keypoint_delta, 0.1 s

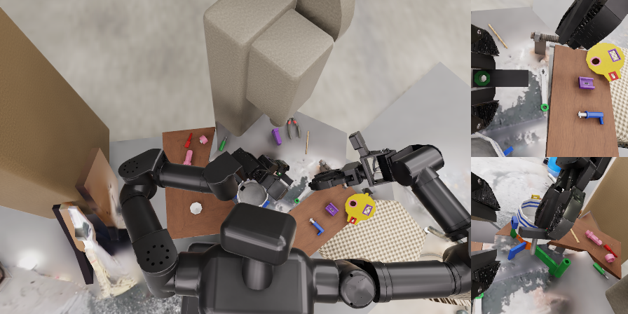R 278 1072 276, -80 60 -5, 47 68 56, 34. L 171 1101 311, 54 83 11, -59 47 -66, 22. Camera 1302, 1 95 32, 100 -1 0

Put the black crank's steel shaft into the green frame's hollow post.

R494505486500501490498496528 L471494553480505491453533468
